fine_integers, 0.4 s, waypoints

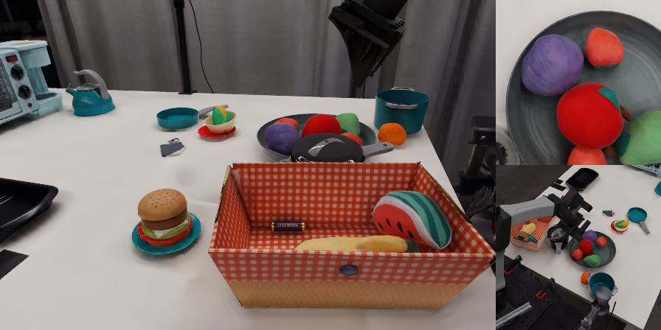R 417 -63 179, 48 -8 -87, -16 -99 0, 73. Camera 379 531 318, 37 -80 -48, -92 -39 -5
41746,-6284,17864,29899,-2436,7799,7333

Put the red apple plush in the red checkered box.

42009,-7587,14552,30221,-2627,6390,7333
